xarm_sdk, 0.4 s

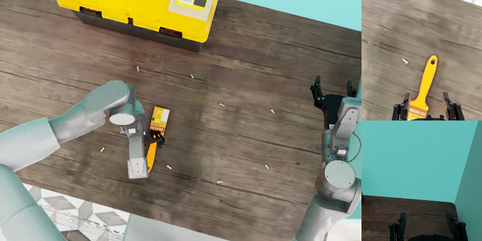R 576 -238 255, 95 12 -27, 12 -99 0, 70. L 330 182 65, -20 -19 -96, -35 93 -11, 56. Camera 167 43 1325, 20 5 -98, 26 -97 0
right.set_servo_cartesian([575.9, -237.9, 255.3, 179.7, -74.1, 7.3])
right.set_gripper_position(850)
left.set_servo_cartesian([330.5, 181.8, 64.8, -173.5, -14.5, -160.9])
left.set_gripper_position(681)

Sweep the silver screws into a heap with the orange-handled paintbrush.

left.set_servo_cartesian([322.4, 171.0, 53.5, -176.8, -12.9, -169.4])
left.set_gripper_position(669)
